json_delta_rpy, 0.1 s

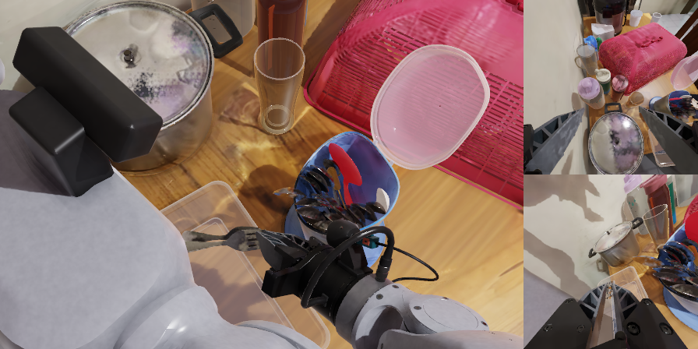R 189 -43 196, 3 91 -41, 79 -27 -55, 7. L 353 293 419, 54 -17 -82, -27 -96 2, 83. Camera -38 -258 971, 33 32 -89, 70 -72 0

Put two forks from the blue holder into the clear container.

{"right": {"position": {"x": 1.3, "y": -2.8, "z": -4.4}, "grip": 0.01}}
